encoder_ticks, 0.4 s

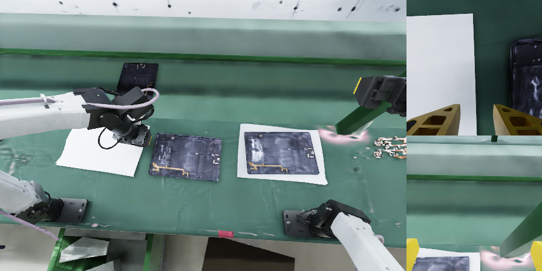R joints -18 51 65 -47 -14 -11, 272 -444 318, 85 -1 -53, 0 -100 2, 94. L joints -48 101 65 -48 -3 -39, 230 164 48, 12 -4 -99, -14 -99 2, 26. Camera -18 -70 653, 41 3 -91, 5 -100 -1
1840,2624,2782,1510,1884,1925,94,1507,3194,2782,1507,2012,1601,26

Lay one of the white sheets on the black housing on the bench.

1840,2624,2782,1510,1884,1925,94,1513,3211,2785,1509,1998,1590,27
